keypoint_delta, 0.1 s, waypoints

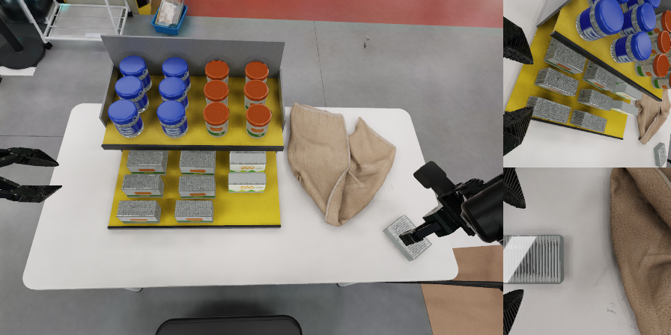R 484 785 213, -5 100 6, 84 1 54, 94. L -392 630 277, 65 72 27, 37 1 -93, 55. Camera 866, 5 89 44, 100 -6 0

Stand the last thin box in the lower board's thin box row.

R507503499501500490507501497 L500501499500499501500499501
